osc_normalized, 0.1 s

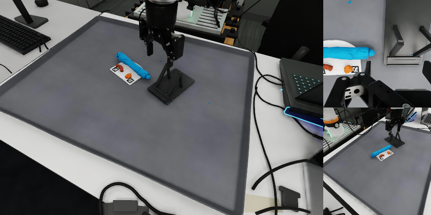R 551 137 101, 5 0 -100, 33 94 2, 82. Camera 903 304 414, -52 -23 -83, -43 90 2

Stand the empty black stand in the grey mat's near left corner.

[-0.006, 0.032, 0.012, 0.000, 0.006, 0.010, -0.99]
